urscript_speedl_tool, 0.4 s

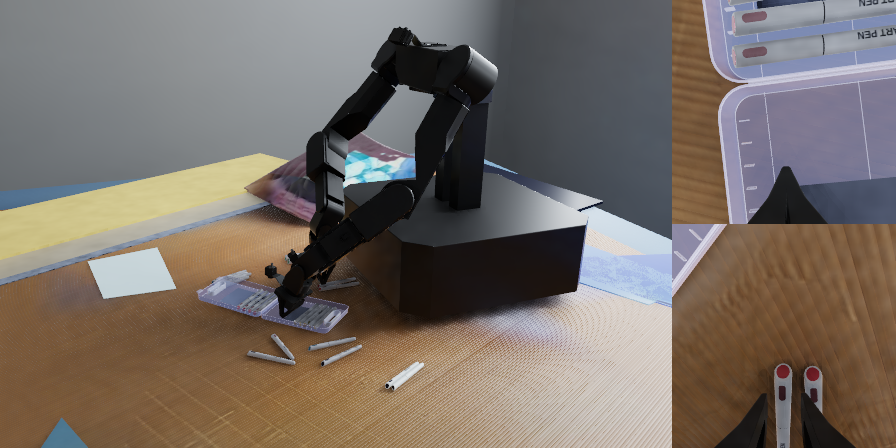R -42 843 1815, 0 100 1, -35 -1 94, 21. L -149 866 1635, -39 90 18, 53 6 85, 0. Camera 881, 0 34 94, 100 0 0

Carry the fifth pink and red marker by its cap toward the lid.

speedl(in_tool([-0.012, 0.004, 0.011, -0.03, 0.00, -0.02]), a=5) # right
rq_move(200) # right
speedl(in_tool([0.001, 0.000, 0.000, 0.00, 0.00, 0.00]), a=5) # left
rq_move(255) # left
